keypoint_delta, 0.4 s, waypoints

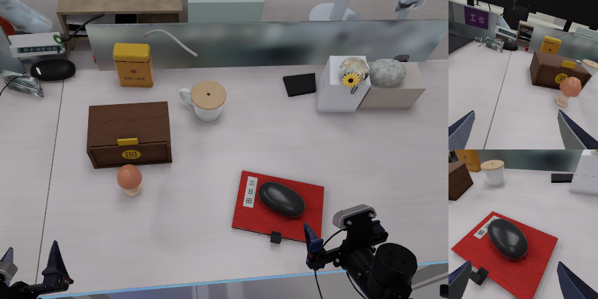R 259 740 264, -33 42 85, 94 8 33, 88. L -308 736 192, -6 14 99, 97 -24 9, 88. Camera 865, 6 86 50, 100 -7 0

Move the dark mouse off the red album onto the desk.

R482475563504590405477564459
